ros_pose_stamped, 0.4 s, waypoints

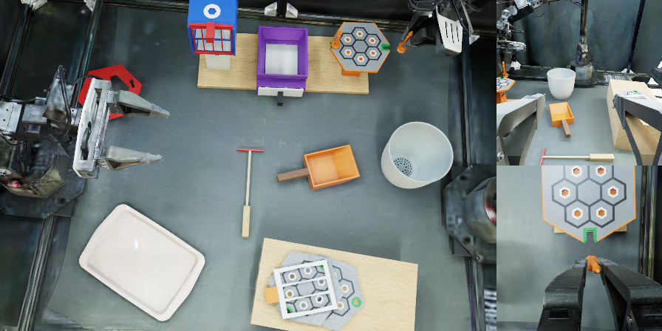R 317 -258 125, -2 48 -88, 100 7 2, 8. L 9 177 272, 2 -100 -3, -100 -2 6, 65. Camera -225 24 916, 29 2 -96, 10 -99 1
right_pose: {position: {x: 0.3168, y: -0.2584, z: 0.1251}, orientation: {x: -0.658, y: -0.710, z: -0.176, w: 0.176}}
right_gripper: {position: 0.0076}
left_pose: {position: {x: 0.0086, y: 0.1774, z: 0.2718}, orientation: {x: 0.529, y: -0.487, z: 0.480, w: 0.503}}
left_gripper: {position: 0.0652}

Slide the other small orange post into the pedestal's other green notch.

right_pose: {position: {x: 0.3160, y: -0.2533, z: 0.1242}, orientation: {x: -0.661, y: -0.707, z: -0.174, w: 0.184}}
right_gripper: {position: 0.0000}
left_pose: {position: {x: 0.0086, y: 0.1772, z: 0.2720}, orientation: {x: 0.529, y: -0.487, z: 0.480, w: 0.503}}
